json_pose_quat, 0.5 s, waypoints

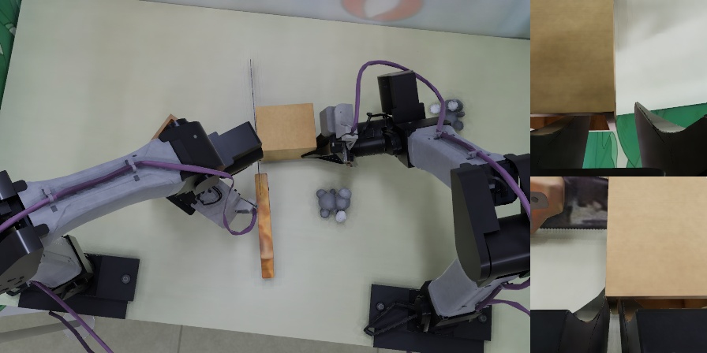R 254 -69 37, -17 94 -30, 98 18 0, 7. L 198 176 88, 15 29 -95, -88 47 1, 41. Camera 11 -20 978, 20 2 -98, 11 -99 0
{"right": {"position": [0.254, -0.069, 0.037], "rotation": [0.456, -0.517, -0.617, -0.379], "gripper": 0.007}, "left": {"position": [0.198, 0.176, 0.088], "rotation": [0.139, -0.507, 0.846, 0.089], "gripper": 0.041}}

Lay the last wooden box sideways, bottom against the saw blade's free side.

{"right": {"position": [0.254, -0.069, 0.035], "rotation": [0.455, -0.519, -0.617, -0.378], "gripper": 0.000}, "left": {"rotation": [0.140, -0.508, 0.845, 0.088], "gripper": 0.000}}
